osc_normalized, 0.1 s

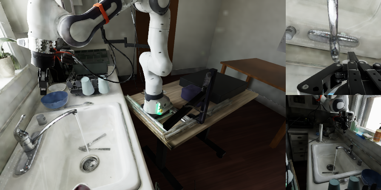R 587 7 304, 29 -1 -96, 8 100 2, 0. Camera 541 676 605, -48 -71 -51, -83 56 0

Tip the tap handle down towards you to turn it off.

[0.086, -0.019, -0.028, -0.005, -0.009, -0.006, 1.00]
